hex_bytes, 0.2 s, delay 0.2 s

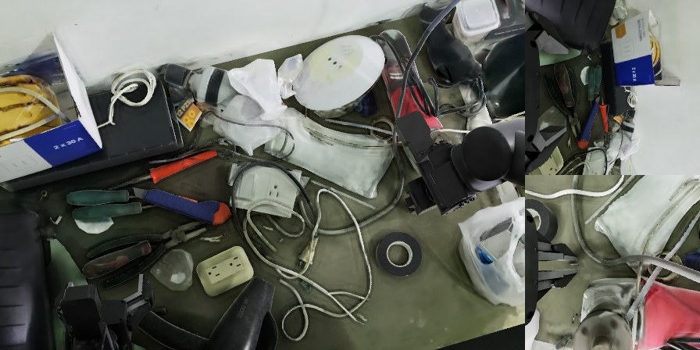R 290 1177 267, 0 100 0, 92 0 40, 16. L -250 1065 119, -9 59 80, 99 0 11, 107. Camera 1199, 0 96 26, 100 0 0

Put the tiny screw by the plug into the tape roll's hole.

800801820800800800D97800800800800800800000
